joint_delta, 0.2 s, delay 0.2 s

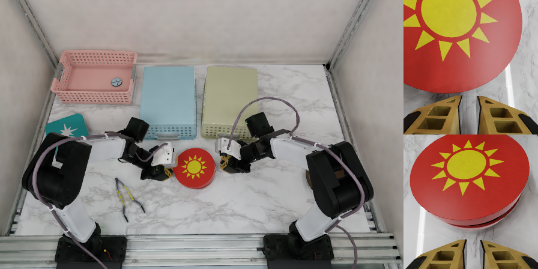R joints 22 93 46 -23 -40 -59, 255 -91 60, 2 69 -73, 100 -5 -3, 13. L joints -21 100 46 -23 42 63, 236 84 34, -11 -69 -71, -99 5 10, 12. Camera -170 -2 969, 51 -2 -86, -1 -100 1

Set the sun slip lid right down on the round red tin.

R493488502470484488499 L479529535498499514499
